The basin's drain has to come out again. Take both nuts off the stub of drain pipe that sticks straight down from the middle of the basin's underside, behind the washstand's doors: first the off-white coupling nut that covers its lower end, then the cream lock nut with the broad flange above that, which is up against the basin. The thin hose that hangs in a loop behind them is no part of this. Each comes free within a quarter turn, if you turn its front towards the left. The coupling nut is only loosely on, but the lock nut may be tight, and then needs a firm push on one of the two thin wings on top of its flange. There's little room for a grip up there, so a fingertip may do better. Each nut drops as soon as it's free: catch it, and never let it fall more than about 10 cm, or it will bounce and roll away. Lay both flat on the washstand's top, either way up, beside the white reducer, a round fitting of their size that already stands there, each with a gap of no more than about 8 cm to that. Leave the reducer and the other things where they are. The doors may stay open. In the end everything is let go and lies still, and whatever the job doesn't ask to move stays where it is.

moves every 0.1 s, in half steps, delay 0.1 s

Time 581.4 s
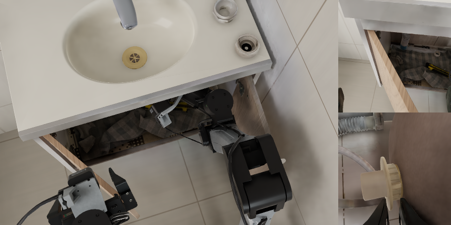C572 R485723353415479548518402489014 L459698281465553577591498542098

R488504499
R488504499
R488504499
R490502499
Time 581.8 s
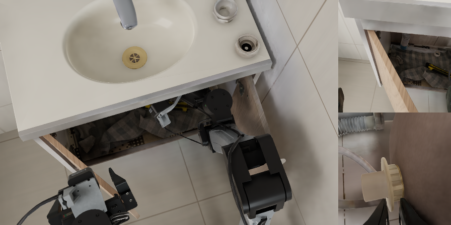C572 R485724353415479549518402490014 L459698281465553577591498542098

R496502501
hold
hold
hold
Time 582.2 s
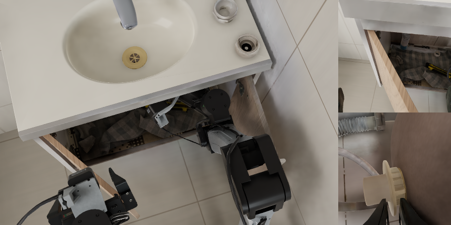C572 R484724353415479549518402491014 L459698281465553577591498542098

R497502497
R493502496
R493502496500498500495
R495502496500498500495
